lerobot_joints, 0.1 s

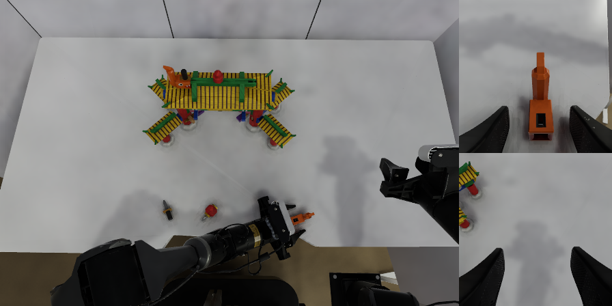R joints -8 50 -48 9 47 -13, 256 -316 233, 70 4 -71, 5 -100 0, 59. L joints -68 120 -52 3 -33 1, 174 -160 18, 27 -83 -49, -95 -31 0, 54. Camera 121 4 750, 29 0 -96, 0 -100 0
{"right_j1.pos": -8.3, "right_j2.pos": 49.9, "right_j3.pos": -47.6, "right_j4.pos": 9.0, "right_j5.pos": 47.5, "right_j6.pos": -13.3, "right_grip.pos": 59, "left_j1.pos": -67.9, "left_j2.pos": 119.8, "left_j3.pos": -52.0, "left_j4.pos": 3.0, "left_j5.pos": -33.3, "left_j6.pos": 1.3, "left_grip.pos": 54}

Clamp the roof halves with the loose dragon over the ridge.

{"right_j1.pos": -8.3, "right_j2.pos": 49.9, "right_j3.pos": -47.6, "right_j4.pos": 9.0, "right_j5.pos": 47.5, "right_j6.pos": -13.3, "right_grip.pos": 60, "left_j1.pos": -68.1, "left_j2.pos": 119.9, "left_j3.pos": -52.4, "left_j4.pos": 2.3, "left_j5.pos": -32.4, "left_j6.pos": 1.4, "left_grip.pos": 14}
